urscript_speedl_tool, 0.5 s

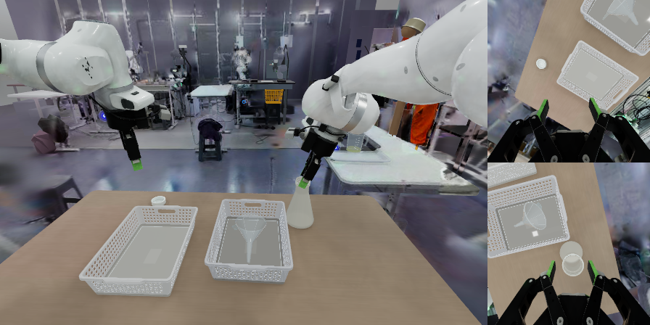R 194 368 712, -32 94 10, 30 0 95, 74. L -309 265 634, 0 99 17, 49 15 -86, 88. Camera 532, 0 39 92, 100 1 0

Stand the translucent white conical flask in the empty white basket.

speedl(in_tool([0.000, 0.000, 0.027, 0.00, 0.00, 0.00]), a=5) # right
rq_move(50) # right
speedl(in_tool([0.000, 0.000, 0.000, 0.00, 0.00, 0.00]), a=5) # left
rq_move(0) # left
